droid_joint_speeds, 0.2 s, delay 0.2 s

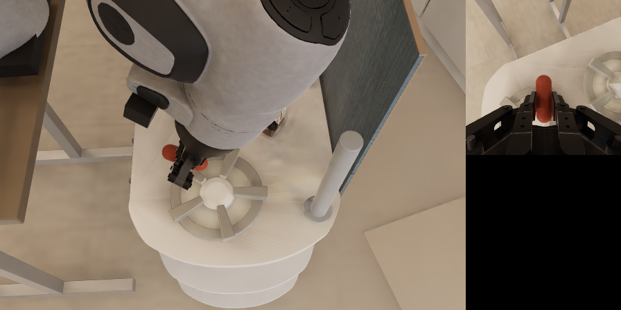R joints -30 25 -6 -150 -1 155 125, 250 -196 77, -31 16 -94, 43 90 1, 19. Camera 300 -442 556, 1 45 -89, 100 -7 -2

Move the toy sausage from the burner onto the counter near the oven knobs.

[0.00, 0.00, 0.00, 0.01, 0.00, 0.00, -0.01, 1.00]
